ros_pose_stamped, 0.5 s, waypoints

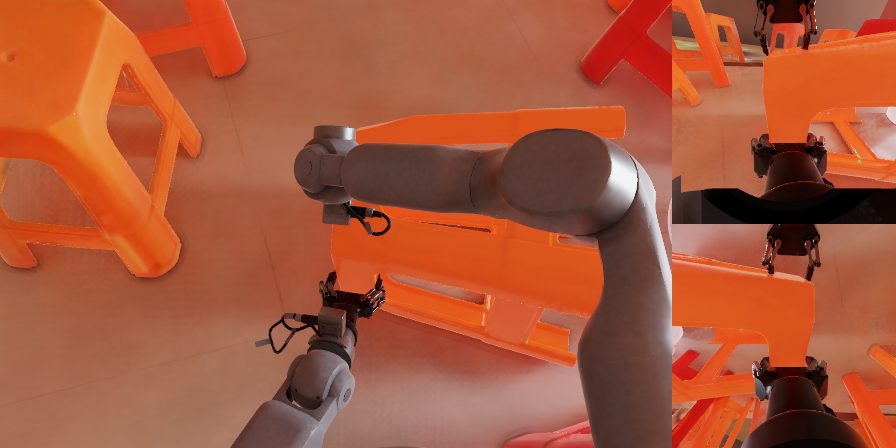R 664 -137 279, 41 -29 -87, 35 93 -14, 80. L 533 -100 140, 76 -38 -53, -38 -92 12, 79. Camera 124 26 1251, 42 -8 -90, -19 -98 0
right_pose: {position: {x: 0.6637, y: -0.1367, z: 0.2786}, orientation: {x: 0.154, y: 0.954, z: -0.113, w: 0.232}}
right_gripper: {position: 0.0797}
left_pose: {position: {x: 0.5334, y: -0.1002, z: 0.1397}, orientation: {x: 0.864, y: -0.140, z: 0.461, w: 0.145}}
left_gripper: {position: 0.0790}

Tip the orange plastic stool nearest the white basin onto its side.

right_pose: {position: {x: 0.6700, y: -0.1371, z: 0.2718}, orientation: {x: 0.150, y: 0.951, z: -0.118, w: 0.242}}
right_gripper: {position: 0.0395}
left_pose: {position: {x: 0.5359, y: -0.1070, z: 0.1345}, orientation: {x: 0.865, y: -0.135, z: 0.459, w: 0.150}}
left_gripper: {position: 0.0400}
